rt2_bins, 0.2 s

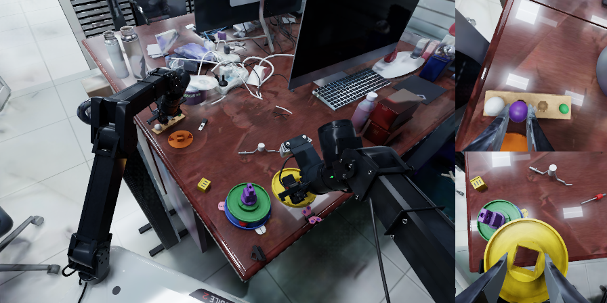R 319 -101 159, 32 37 -87, 75 -66 0, 48. L 520 409 37, 17 45 -88, 94 -35 0, 25. Camera -43 -61 654, 61 24 -75, 36 -93 0

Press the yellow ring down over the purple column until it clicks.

0 128 128 128 128 128 128 244 133 126 128 128 128 128 255
